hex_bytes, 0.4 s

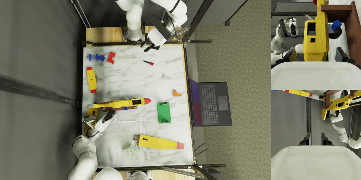R 55 1002 435, -77 26 -59, 61 0 -79, 27. L -140 1171 65, 63 0 77, 0 100 0, 84. Camera 1284, 0 98 17, 100 0 0

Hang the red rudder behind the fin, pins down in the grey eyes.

800800800800800800AF180D75772D8008097F60DA
